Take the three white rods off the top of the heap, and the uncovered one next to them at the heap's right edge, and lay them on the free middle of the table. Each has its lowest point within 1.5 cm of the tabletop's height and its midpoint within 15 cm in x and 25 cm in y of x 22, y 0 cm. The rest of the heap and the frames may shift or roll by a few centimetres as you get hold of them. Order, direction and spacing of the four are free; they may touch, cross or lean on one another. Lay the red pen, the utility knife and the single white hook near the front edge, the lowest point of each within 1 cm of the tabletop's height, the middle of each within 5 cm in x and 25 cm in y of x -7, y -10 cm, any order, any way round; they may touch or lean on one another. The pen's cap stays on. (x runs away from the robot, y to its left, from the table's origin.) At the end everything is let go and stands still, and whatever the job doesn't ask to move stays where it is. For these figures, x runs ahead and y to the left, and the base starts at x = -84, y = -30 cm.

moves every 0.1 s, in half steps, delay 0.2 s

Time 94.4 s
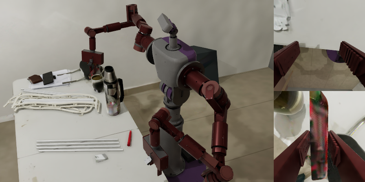C534 R418797743495599487406500535027e495716806 L525791501505600506453497588066e594758465 E480554

R475492488
R475492488
R479494489
R480496485
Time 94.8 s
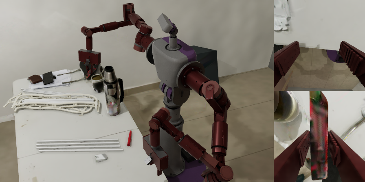C534 R412795740495599487406500535027e488713804 L525791501505600506453497588066e594758465 E480554

R480498483
R480498481
R480498481
R480498481
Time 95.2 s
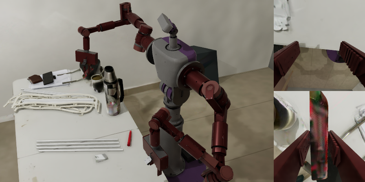C534 R408794736494599487406499535027e483711803 L525791501505600506453497588066e594758465 E480554

R480498481
R480498481
R484498484
R489498480
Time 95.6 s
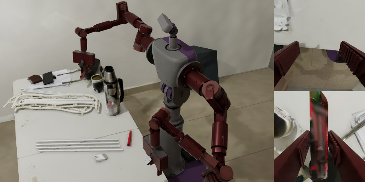C534 R403794732494599486406499535027e477709801 L525791501505600506453497588066e594758465 E480554

R489500476
R490500474
R491500477
R489500476
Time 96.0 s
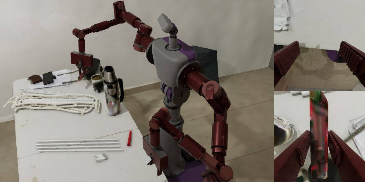C534 R401794727494599486406500535027e471707798 L525791501505600506453497588066e594758465 E480554

R489500476
R489500476
R491500479
R491500479
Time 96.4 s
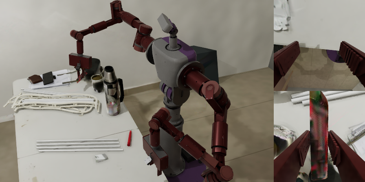C534 R399794722494599486406500535027e466705795 L525791501505600506453497588066e594758465 E480554

R489500476
R489500476
R489500476
R489500476
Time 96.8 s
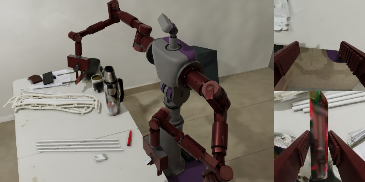C534 R397795716495599486406500535027e461703792 L525791501505600506453497588066e594758465 E480554

R489500476
R489498476
R491498479
R491500480
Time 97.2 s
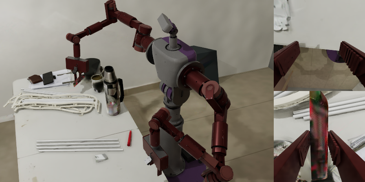C534 R395795711495599486406500535027e457702789 L525791501505600506453497588066e594758465 E480554

R490498482
R492498485
R492498487
R493498489
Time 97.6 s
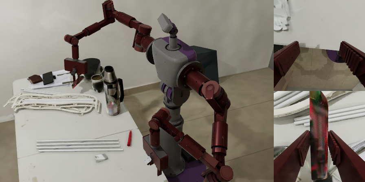C534 R393796706495599486406500535027e453701786 L525791501505600506453497588066e594758465 E480554

R493498491
R493498493
R493498493
R495498493
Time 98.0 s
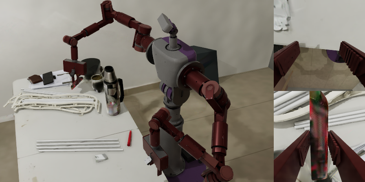C534 R392796703495599486406500535027e450701783 L525791501505600506453497588066e594758465 E480554

R495496495
R495496495
R496498497
R496498497
